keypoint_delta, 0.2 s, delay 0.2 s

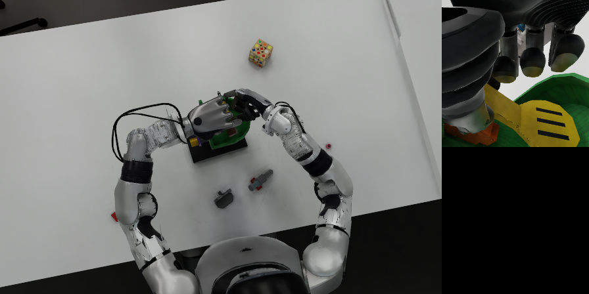R 11 676 256, -79 55 -26, 31 1 -95, 25, tips -8 -80 132, -9 -118 132, 2 -77 89, 16 -82 84, 33 -86 75. L 18 645 214, 43 89 16, 84 -46 29, 25, tips -5 77 133, -7 115 132, 3 80 84, 18 83 80, 32 84 73. Camera 864, 0 97 24, 100 0 0

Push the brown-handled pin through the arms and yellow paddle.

R500500500499500504501500496i500500500r500500500 L501501499504498499496502497r500500500
